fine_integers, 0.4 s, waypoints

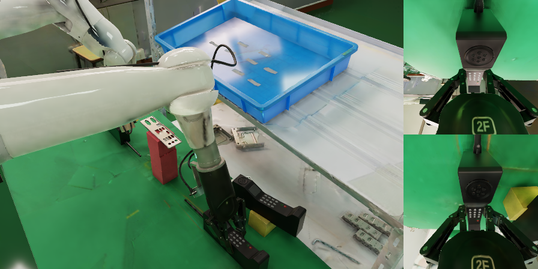R 388 -342 30, -1 -44 -90, 100 0 -1, 37. L 392 336 30, 2 51 -86, -100 3 -1, 37. Camera 2 -675 817, 49 59 -64, 77 -64 -1
38806,-34173,2959,19662,19792,-4617,3742,39215,33629,2982,-18867,19447,5065,3709

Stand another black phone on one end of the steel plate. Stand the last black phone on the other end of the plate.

38923,-34027,3615,19647,19804,-4555,2392,39124,33299,3646,-18869,19458,4983,2374
